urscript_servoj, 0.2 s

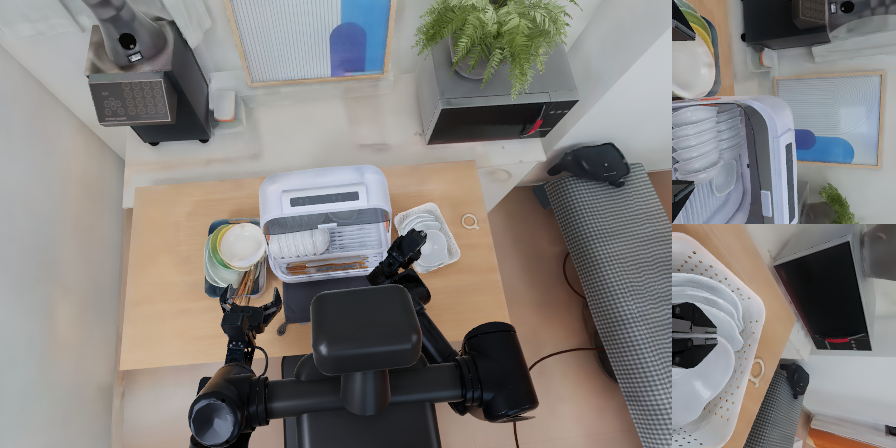R joints 13 -8 26 -103 -29 1 -77, 382 -239 116, 57 -67 -47, -78 -63 -4, 4. L joints 71 12 7 -151 10 4 -2, 257 229 279, 95 -16 -26, -16 -99 -1, 107. Camera 44 30 1294, 32 -2 -95, -9 -100 -2
servoj([0.2256, -0.1426, 0.4551, -1.7968, -0.5055, 0.0195, -1.3488]) # right
rq_move(246) # right
servoj([1.2351, 0.2122, 0.1298, -2.6268, 0.1747, 0.0712, -0.0426]) # left
rq_move(0) # left

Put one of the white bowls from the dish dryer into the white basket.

servoj([0.2151, -0.1385, 0.4640, -1.7512, -0.4971, -0.0094, -1.3405]) # right
rq_move(214) # right
